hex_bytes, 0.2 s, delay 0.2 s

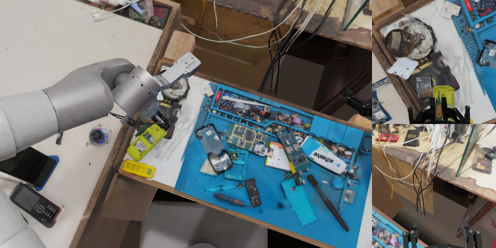R 420 827 287, -18 58 80, 97 -1 23, 70. L -75 915 251, 8 99 8, 71 0 -70, 11. Camera 985, 0 97 25, 100 0 0

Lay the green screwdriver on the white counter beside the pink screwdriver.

80080080080080080000083370180380D829790FFF
